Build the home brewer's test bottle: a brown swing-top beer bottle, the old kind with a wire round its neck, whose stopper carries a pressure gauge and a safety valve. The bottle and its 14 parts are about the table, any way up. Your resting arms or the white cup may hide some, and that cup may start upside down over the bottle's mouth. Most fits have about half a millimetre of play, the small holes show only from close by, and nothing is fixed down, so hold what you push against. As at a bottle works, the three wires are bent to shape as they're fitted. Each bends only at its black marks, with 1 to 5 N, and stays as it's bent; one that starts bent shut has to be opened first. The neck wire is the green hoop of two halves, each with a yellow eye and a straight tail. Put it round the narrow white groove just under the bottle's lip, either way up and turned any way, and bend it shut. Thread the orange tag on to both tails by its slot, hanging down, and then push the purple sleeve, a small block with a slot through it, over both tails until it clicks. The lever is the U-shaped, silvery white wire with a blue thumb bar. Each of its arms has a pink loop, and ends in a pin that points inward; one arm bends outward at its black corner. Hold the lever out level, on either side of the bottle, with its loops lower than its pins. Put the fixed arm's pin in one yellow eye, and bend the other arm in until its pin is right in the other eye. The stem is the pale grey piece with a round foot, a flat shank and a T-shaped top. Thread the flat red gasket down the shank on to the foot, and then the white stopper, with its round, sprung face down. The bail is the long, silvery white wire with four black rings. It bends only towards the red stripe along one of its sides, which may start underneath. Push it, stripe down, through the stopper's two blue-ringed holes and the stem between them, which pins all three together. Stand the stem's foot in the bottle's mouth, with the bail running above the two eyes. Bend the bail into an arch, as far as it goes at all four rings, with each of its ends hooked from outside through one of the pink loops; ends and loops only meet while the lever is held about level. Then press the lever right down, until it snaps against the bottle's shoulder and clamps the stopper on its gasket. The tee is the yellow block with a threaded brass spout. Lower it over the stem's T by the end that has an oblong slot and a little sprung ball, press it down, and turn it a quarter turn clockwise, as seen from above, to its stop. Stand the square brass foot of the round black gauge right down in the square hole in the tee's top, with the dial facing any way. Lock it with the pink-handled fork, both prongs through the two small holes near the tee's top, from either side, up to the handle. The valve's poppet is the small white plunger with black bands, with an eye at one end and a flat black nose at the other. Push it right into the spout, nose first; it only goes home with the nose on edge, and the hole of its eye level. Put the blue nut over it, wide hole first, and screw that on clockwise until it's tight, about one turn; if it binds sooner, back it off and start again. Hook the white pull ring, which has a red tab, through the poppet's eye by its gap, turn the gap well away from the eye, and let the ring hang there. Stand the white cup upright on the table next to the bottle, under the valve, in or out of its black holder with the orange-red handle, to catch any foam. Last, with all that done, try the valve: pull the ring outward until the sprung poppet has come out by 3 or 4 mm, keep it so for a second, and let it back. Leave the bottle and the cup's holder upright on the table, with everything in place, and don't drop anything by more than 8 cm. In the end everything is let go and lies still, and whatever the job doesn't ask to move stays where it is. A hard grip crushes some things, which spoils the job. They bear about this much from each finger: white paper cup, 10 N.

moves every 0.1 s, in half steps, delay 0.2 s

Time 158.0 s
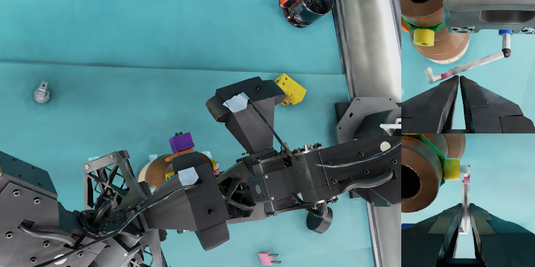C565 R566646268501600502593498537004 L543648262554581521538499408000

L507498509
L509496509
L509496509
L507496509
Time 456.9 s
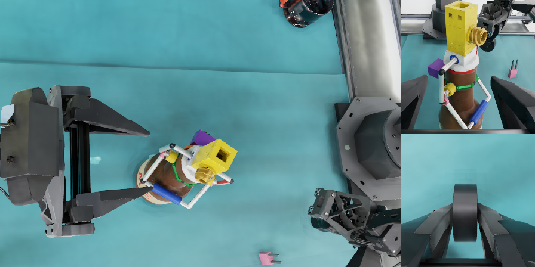C565 R622668262501599513409496541017 L536624273599509508508500400057

R368402492500560552490 L544420501500498482500
R372402496498558552490 L524458499499500490500
R377398501494558552490 L510482497
R381394503492558553490 L508486499
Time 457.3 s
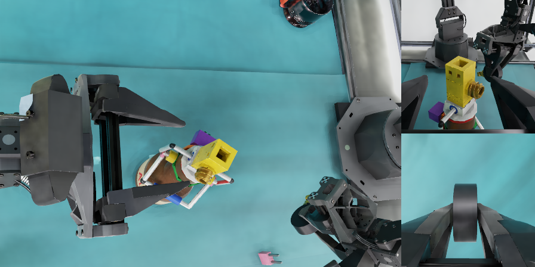C565 R602653261480596518433473569017 L542611274600500510510500400057

R387388508490558557490 L506488501
R390382512488558557490 L506486499
R387360522481564566490 L504490500
R380340531474572576490 L504494500
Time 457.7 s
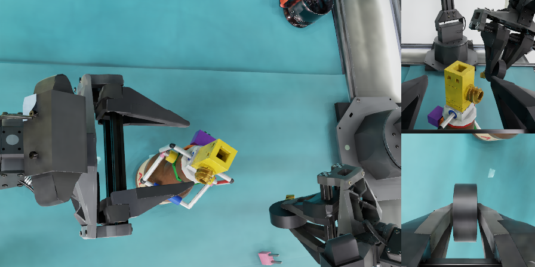C565 R583637262458587526474461588017 L542610273600499509509500400057

R391338539472568575490 L502498500
R403342542472562573490
R425374540477548560490
R440400538483536548490
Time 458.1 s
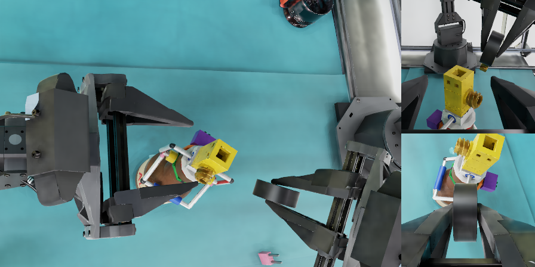C565 R565613267438570536527477593017 L543609273600499509509499400057

R442452536491520529490
R437486540496510518490
R457496530499506510490
R476486516499504508490
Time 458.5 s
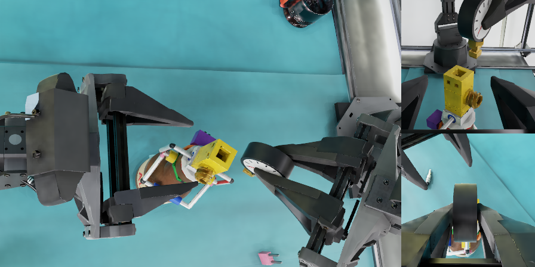C565 R553603273430558542549495587017 L543609273600499509509499400057

R489478505499502508490
R494478501499500508490
R494476501499500508490
R494478501499500506490
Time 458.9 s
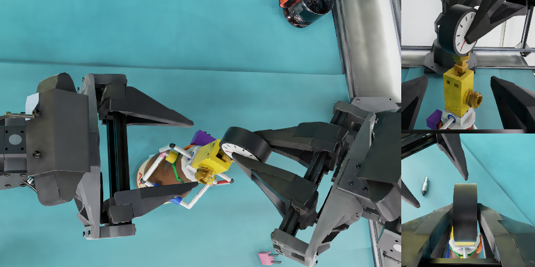C565 R551604275431558543550495586017 L543609273600499509509499400057

R496480502
R498486502
R500492502
R500494502
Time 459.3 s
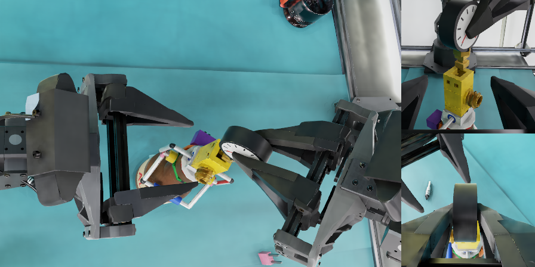C565 R550602275429556543550497587017 L543609273600499509509499400057

R500494502
R502496502
R502496502
hold
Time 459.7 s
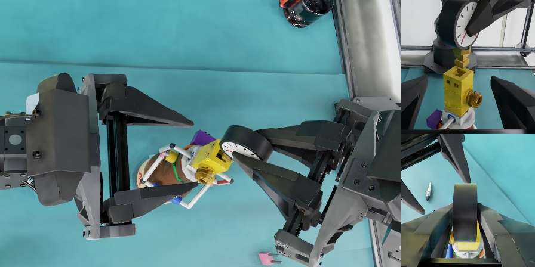C565 R550601275429556543550497587017 L543609273600499509509499400057

R502502504500500504490
R503504506499498508490
R505508507499496510490
R507512507501496510490
R506512505501498506490
R504510504
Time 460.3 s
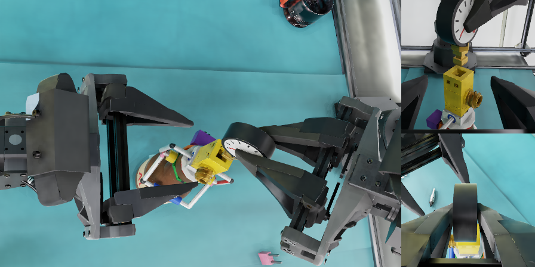C565 R550600276425552542549500587017 L543609273600499509509499400057

R502510502
R502510500
R502510500
R502510500
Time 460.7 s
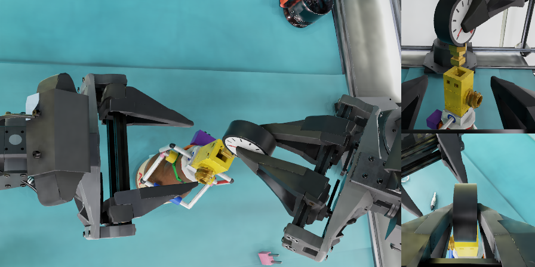C565 R551600276424550541548501587017 L543609273600499509509499400057

R504508500
R502504500
hold
hold
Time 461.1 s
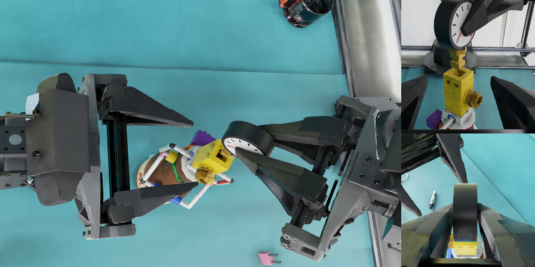C565 R551602276424550541548501587017 L543609273600499509509499400057

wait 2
R500504500
R500506498
R498506498
R498508496500498498490
R500506498
R500504496
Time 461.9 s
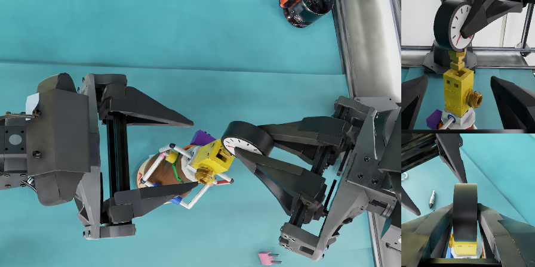C565 R551602276424550542549501587017 L543609273600499509509499400057

R500506498
R500504498
R500504498
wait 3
R498504500
R498504500
R498506500
R500506498
R500506500
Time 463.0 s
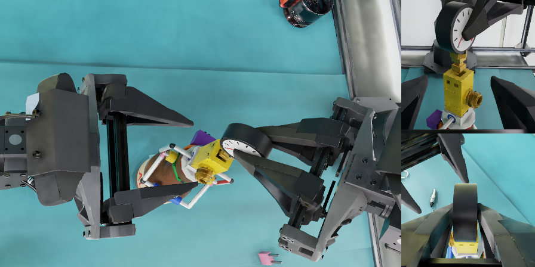C565 R551603276424551541548501588017 L543609273600499509509499400057

R498506500
R498506502
R498506500
R498506500
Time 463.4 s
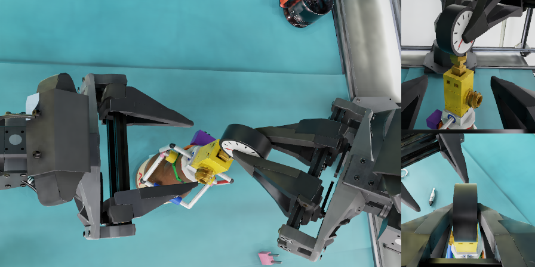C565 R551604276424551541548501588017 L543609273600499509509499400057

R498506500
R498506500
R498508500
R498508500
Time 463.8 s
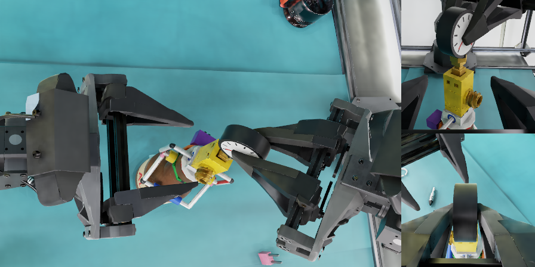C565 R551604276424551541548500588017 L543609273600499509509499400057

R498508500
R498506500
R498506500
R498504500
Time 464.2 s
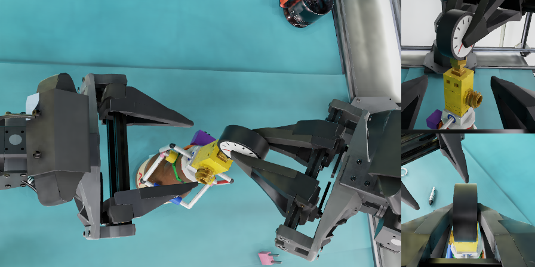C565 R551605276424551541547501588017 L543609273600499509509499400057

R498504500
hold
R498504500
hold
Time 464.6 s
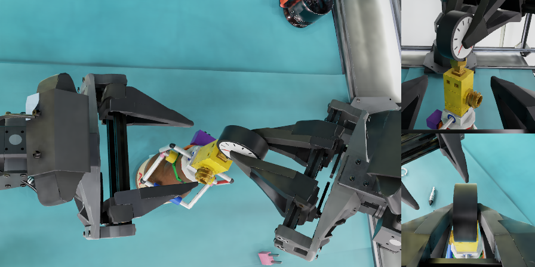C565 R551605276424551541548501588017 L543609273600499509509499400057

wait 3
R500504500500500498490
R500508500
R500510500
R500512500
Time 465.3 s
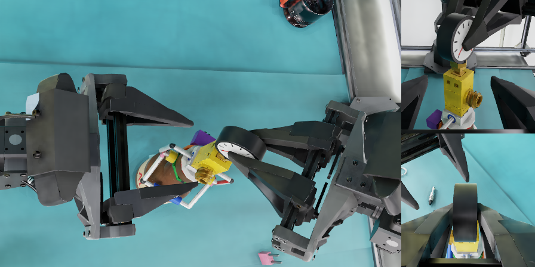C565 R551606276424551541548500588017 L543609273600499509509499400057

R500512500
R500512500
R500508500
R500506500
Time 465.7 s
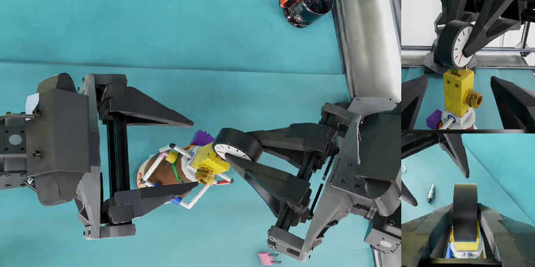C565 R551608276425551541548500588017 L543609273600499509509499400057

R500502500
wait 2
R500502500500500498514
R500502500500500498511
R500500500500500500508
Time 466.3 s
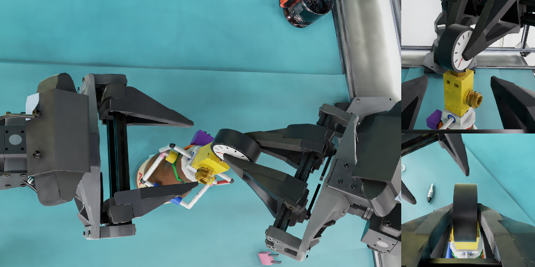C565 R551608276425551541548500588018 L543609273600499509509499400057

hold
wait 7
R525484489
R551470477
R571468477
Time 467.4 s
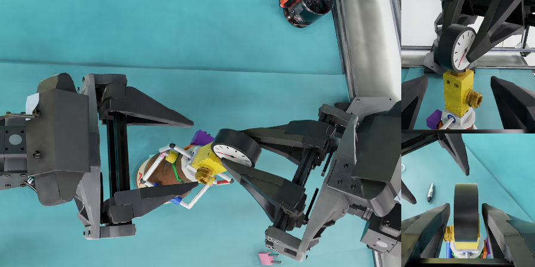C565 R551609276425552541548500588027 L543609273600499509509499400057

R578476486496498500500
R572518490485504490500
R564554485476508483500
R568606463459516467500
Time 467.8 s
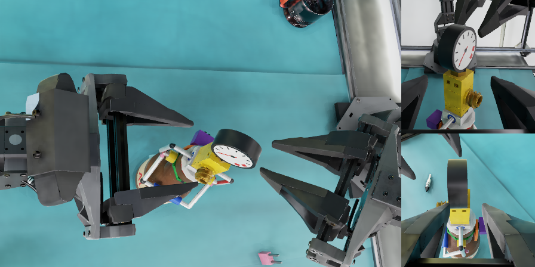C565 R563606273426554541549500587027 L543609273600499509509499400057

R574640446446524456500
R588662427438536445500
R598668414436544439500
R609658405437552435500
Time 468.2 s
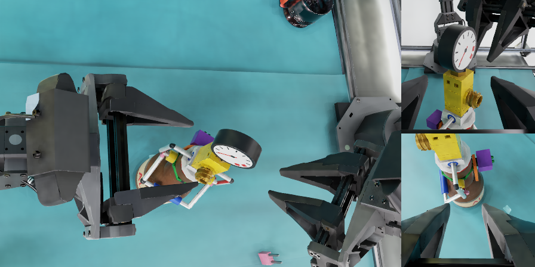C565 R573624268443576533560511579027 L543609273600499509509499400057

R615646400439558435500
R600614416454552445500
R578588432467544456500
R549580457479526474500
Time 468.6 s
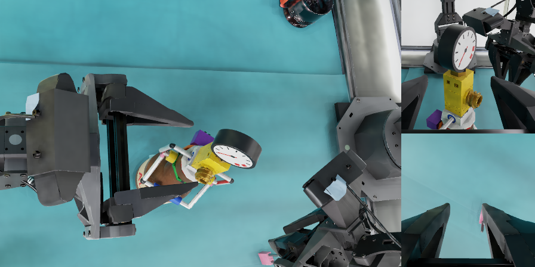C565 R591651252483598511585509551027 L543609273600499509509499400057

R529584475488514485500
R517556490495506493500
R511526495498504496500
R508508497
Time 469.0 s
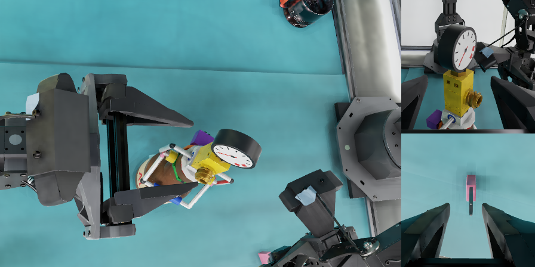C565 R598666245498600500593501537027 L543609273600499509509499400057

R508504497
R508504497
R508502497
R506502497
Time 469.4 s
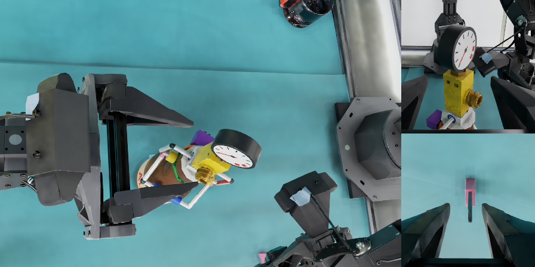C565 R598667245499600500593501537027 L543609273600499509509499400057

R506502497
R504500498
hold
hold
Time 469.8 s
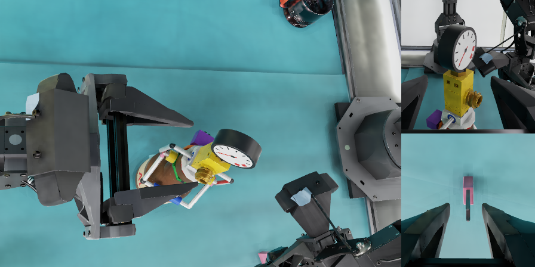C565 R599668245500600499593500536027 L543609273600499509509499400057

hold
R500504502
R500506502500496500500
R500512502
R500514502
R498522502
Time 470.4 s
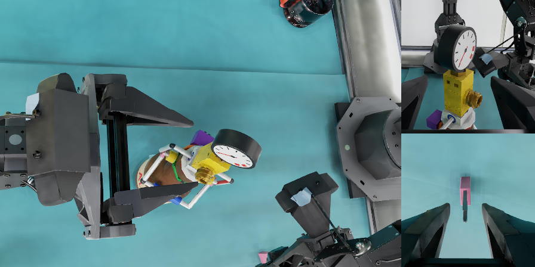C565 R600668245500600500593500536027 L543609273600499509509499400057

R498526502
R498522502
R498518500
R498518502
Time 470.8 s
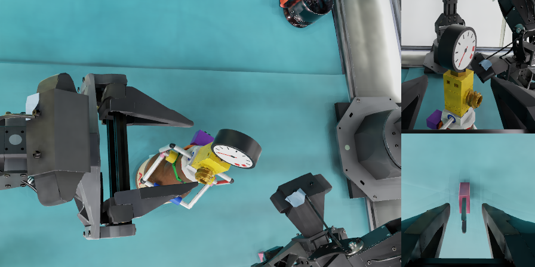C565 R600672245500600500593500537027 L543609273600499509509499400057

R498518502
R498516502
R498514502
R498516502
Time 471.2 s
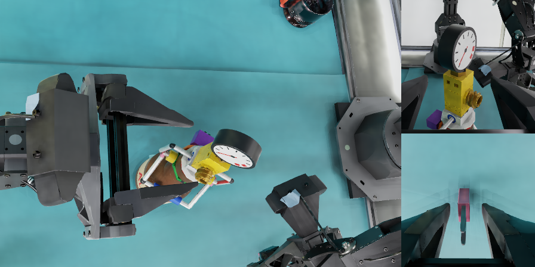C565 R600675245500600500593500537027 L543609273600499509509499400057

R498514502
R500510502
R498504502
hold
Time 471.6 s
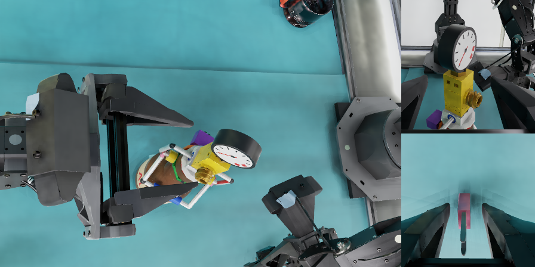C565 R600677245500600500593500537027 L543609273600499509509499400057

hold
hold
R498500502500498500472
R498500502500498500472
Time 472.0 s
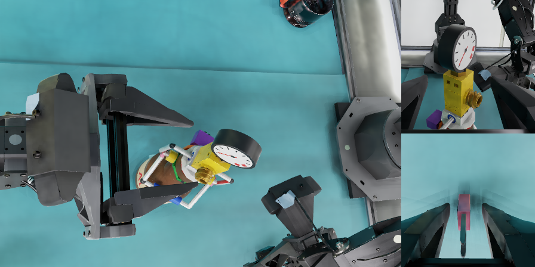C565 R600677245500600500593500537027 L543609273600499509509499400057

R500500500500498500486
R500500500500500500492
R500500500500500500492
R500500500500500500492
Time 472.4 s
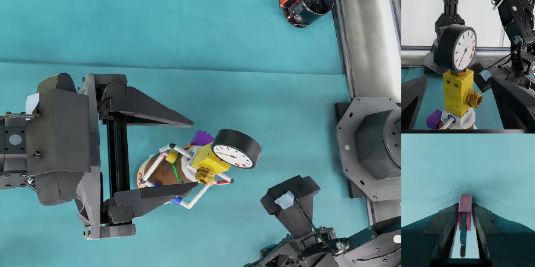C565 R600677245500600500592500538009 L543609273600499509509499400057

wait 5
R498480498498496502492 L509532469478502500492
R496458496496494502492 L519562436456504497492
R484456478487474511492 L517586413446504496488
R472464461476456520492 L508594408446502496492
R453476447470440535492 L493598419450498497488
R444482444469432545492 L482602422454498497491
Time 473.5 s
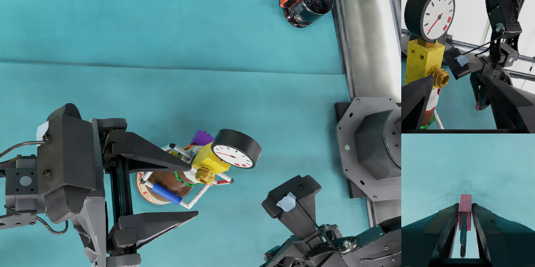C565 R600674244499600496587503549009 L546619263600498508507473404045

R441482449474432554492 L483568454474498499495
R436478457478434558492 L488534483492498501500
R433470467487438565492 L493512505
R430466478495446568492 L493508505
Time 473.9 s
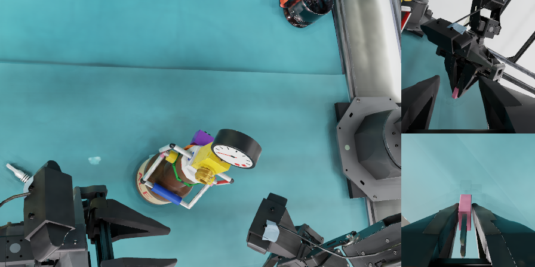C565 R591673234480595475552531580009 L545633251600498509506450414035

R429458486502450573492 L494508503
R428452494508454575492 L494508503
R431444505516458578492 L496506504
R435438507519460581492 L496504504
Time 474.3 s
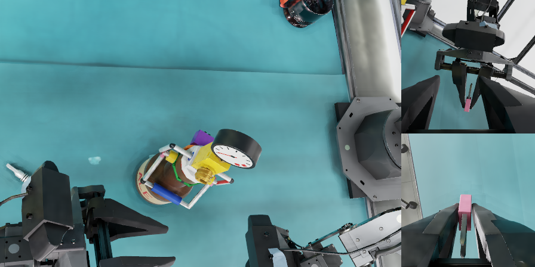C565 R580669230456582463501542591009 L545633251599498510508450414035

R438434513527464581492
R444430518533468582492
R448426531538478579492
R451424541542486577492
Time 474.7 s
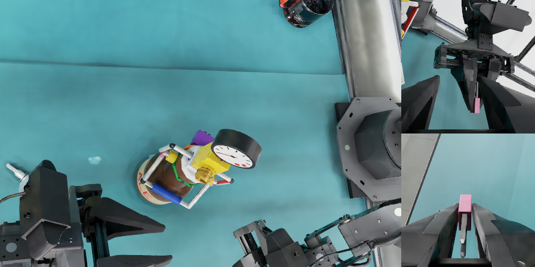C565 R569660231430559459457511589009 L544634252599499510508450414035

R453418559554496580492
R456414572565502585492
R465412581572512580492
R471414585573520572492
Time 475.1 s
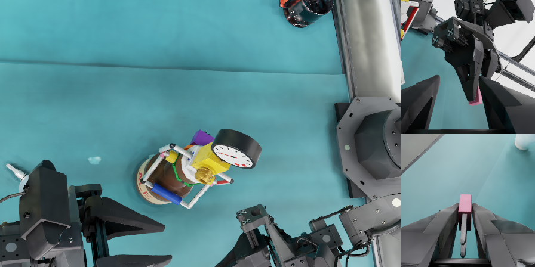C565 R562651238414537466453464580009 L544634252599499510508450414035

R476432572560522555492
R478446558546520541492
R459472526526514523492
R439484502511508511492
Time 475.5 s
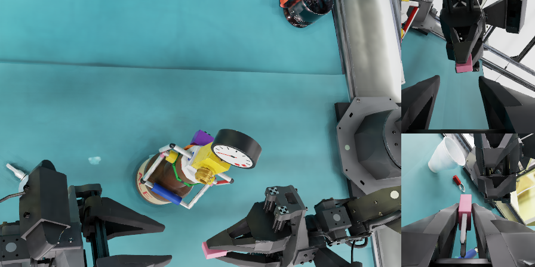C565 R557638250402510483482418555009 L544634252599499510508450414035

R450486495501506506492
R472486497
R488488499
R492488499
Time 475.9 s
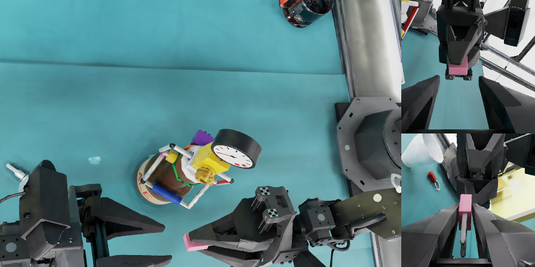C565 R550637251401505488490412547009 L544634251599499510508450414035

R494488501
R494488499
R494490501
R496492500
R498494502
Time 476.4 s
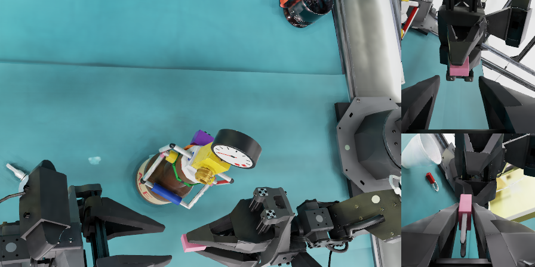C565 R550636251401505488490412547009 L544634251599499510508450414035

R498496502
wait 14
L502502498
L506502497
L508504497
L513502495500498498500
L519502496
L521500496
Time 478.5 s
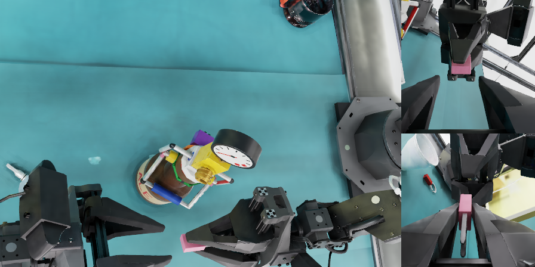C565 R549635251401504489491413548009 L544634252599499510508450414035

L524500499
L526500499
L526502503
L526502505
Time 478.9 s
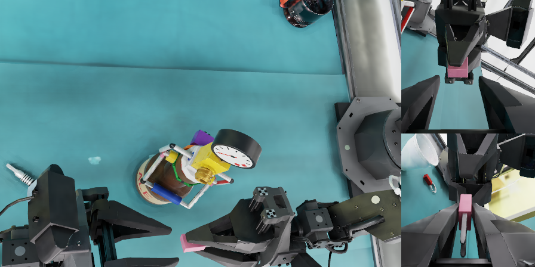C565 R549635251401504489491413548009 L547634251599498510508450414035

L522502504
L522502502
L524500503
L522500502
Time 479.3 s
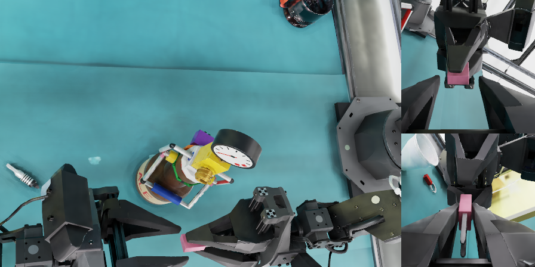C565 R549635251401504489491413548009 L550634251599498511508450414035

L516500504
L510500501
L508500501
L508500503
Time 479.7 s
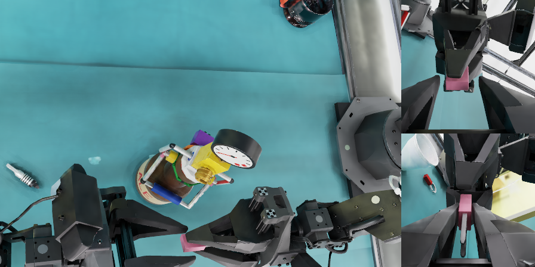C565 R549635251401504489491413548009 L551634251599498511508450414035

L508500501
L508500501
L504500500
hold
hold
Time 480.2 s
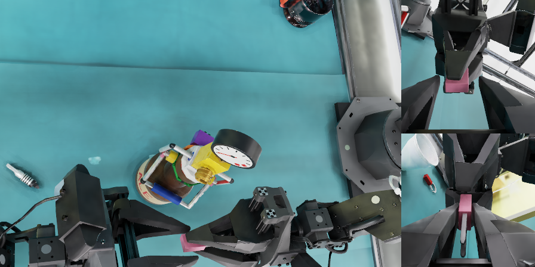C565 R549635251401504489491413548009 L552634251599498511508450414035

hold
L500500500502500500466
L500500500502500500466
L500500500500500500480
L500500498500500500481
